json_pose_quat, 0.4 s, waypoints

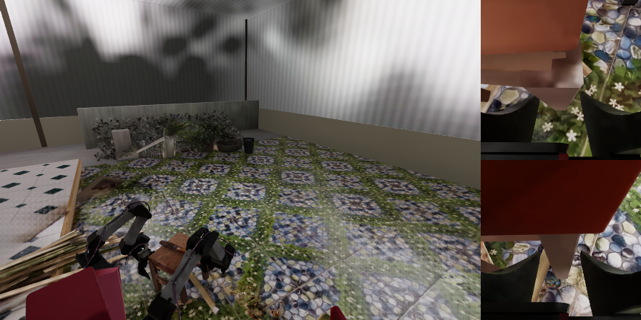R 429 -80 154, -5 97 -25, 100 6 4, 62. L 216 115 124, 9 -94 -32, -100 -7 -6, 62. Camera -270 -903 1171, 75 58 -33, 61 -79 0
{"right": {"position": [0.429, -0.080, 0.154], "rotation": [0.434, -0.532, -0.584, -0.433], "gripper": 0.062}, "left": {"position": [0.216, 0.115, 0.124], "rotation": [0.378, 0.584, -0.567, 0.442], "gripper": 0.062}}

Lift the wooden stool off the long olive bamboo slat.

{"right": {"position": [0.430, -0.081, 0.153], "rotation": [0.431, -0.529, -0.588, -0.434]}, "left": {"position": [0.217, 0.115, 0.123], "rotation": [0.373, 0.586, -0.567, 0.442]}}
